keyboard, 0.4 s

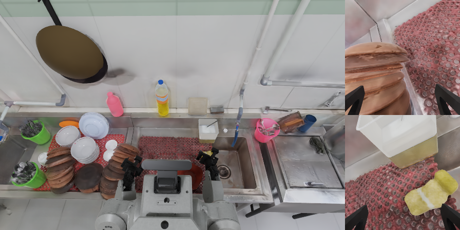R 211 1267 539, -3 56 83, 89 39 -23, 89. L -274 1215 465, 1 60 80, 85 42 -33, 89. Camera 1651, -2 82 57, 100 2 0

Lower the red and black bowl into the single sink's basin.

R> a3 r4 s18 i7 q13 l8 L> r2 w1
